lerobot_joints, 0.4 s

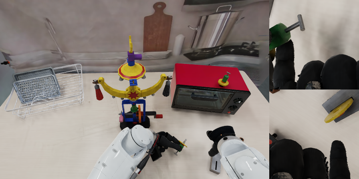R joints -114 -43 80 -119 -85 17 40, 349 -335 65, -7 6 -100, -91 40 9, 55, tips -26 -119 198, -17 -196 196, -4 -127 90, 6 -125 86, 10 -127 69. L joints 78 -95 -55 -73 30 28 -34, 354 -185 57, -41 -91 -8, 50 -14 -85, 14, tips -17 147 187, -15 162 177, -11 134 94, -1 132 80, 10 126 67. Camera 95 -10 697, 69 2 -72, 0 -100 -3
{"right_j1.pos": -113.9, "right_j2.pos": -42.5, "right_j3.pos": 80.4, "right_j4.pos": -118.5, "right_j5.pos": -84.5, "right_j6.pos": 17.1, "right_j7.pos": 40.2, "right_grip.pos": 62, "right_thumb_x.pos": -25.6, "right_thumb_y.pos": -118.6, "right_thumb_z.pos": 197.7, "right_index_x.pos": -16.6, "right_index_y.pos": -195.5, "right_index_z.pos": 196.4, "right_middle_x.pos": -3.7, "right_middle_y.pos": -127.0, "right_middle_z.pos": 90.3, "right_ring_x.pos": 6.4, "right_ring_y.pos": -125.3, "right_ring_z.pos": 85.9, "right_little_x.pos": 10.3, "right_little_y.pos": -126.6, "right_little_z.pos": 69.4, "left_j1.pos": 78.3, "left_j2.pos": -95.5, "left_j3.pos": -55.4, "left_j4.pos": -73.2, "left_j5.pos": 30.0, "left_j6.pos": 27.8, "left_j7.pos": -33.9, "left_grip.pos": 15, "left_thumb_x.pos": -17.5, "left_thumb_y.pos": 146.7, "left_thumb_z.pos": 187.0, "left_index_x.pos": -15.1, "left_index_y.pos": 162.1, "left_index_z.pos": 177.0, "left_middle_x.pos": -11.0, "left_middle_y.pos": 134.0, "left_middle_z.pos": 94.4, "left_ring_x.pos": -1.3, "left_ring_y.pos": 131.7, "left_ring_z.pos": 79.6, "left_little_x.pos": 9.9, "left_little_y.pos": 125.5, "left_little_z.pos": 67.0}

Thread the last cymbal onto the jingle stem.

{"right_j1.pos": -114.3, "right_j2.pos": -42.2, "right_j3.pos": 80.0, "right_j4.pos": -116.5, "right_j5.pos": -89.8, "right_j6.pos": 20.1, "right_j7.pos": 40.1, "right_grip.pos": 63, "right_thumb_x.pos": -25.5, "right_thumb_y.pos": -118.5, "right_thumb_z.pos": 197.8, "right_index_x.pos": -16.5, "right_index_y.pos": -195.4, "right_index_z.pos": 196.3, "right_middle_x.pos": -3.8, "right_middle_y.pos": -127.0, "right_middle_z.pos": 90.2, "right_ring_x.pos": 6.3, "right_ring_y.pos": -125.3, "right_ring_z.pos": 85.8, "right_little_x.pos": 10.3, "right_little_y.pos": -126.6, "right_little_z.pos": 69.4, "left_j1.pos": 78.3, "left_j2.pos": -95.5, "left_j3.pos": -55.4, "left_j4.pos": -73.2, "left_j5.pos": 30.0, "left_j6.pos": 27.8, "left_j7.pos": -33.9, "left_grip.pos": 0, "left_thumb_x.pos": -17.7, "left_thumb_y.pos": 147.0, "left_thumb_z.pos": 186.9, "left_index_x.pos": -15.1, "left_index_y.pos": 162.3, "left_index_z.pos": 177.1, "left_middle_x.pos": -11.0, "left_middle_y.pos": 134.0, "left_middle_z.pos": 94.4, "left_ring_x.pos": -1.4, "left_ring_y.pos": 131.8, "left_ring_z.pos": 79.4, "left_little_x.pos": 9.9, "left_little_y.pos": 125.6, "left_little_z.pos": 67.0}
